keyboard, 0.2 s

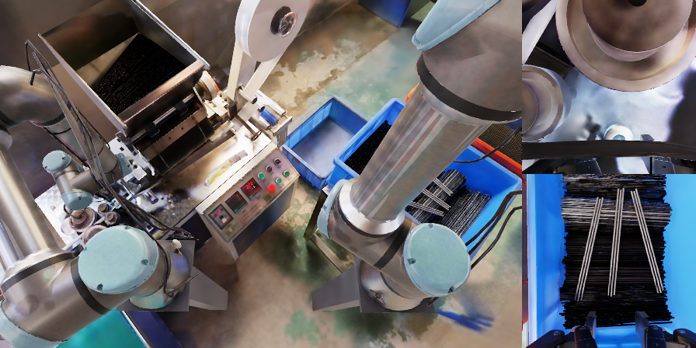R 429 746 512, 0 100 -1, -71 0 -71, 46. L -649 1159 450, 1 100 0, -96 1 27, 49. Camera 1191, -1 90 43, 100 2 0

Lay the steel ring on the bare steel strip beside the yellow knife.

L> f7
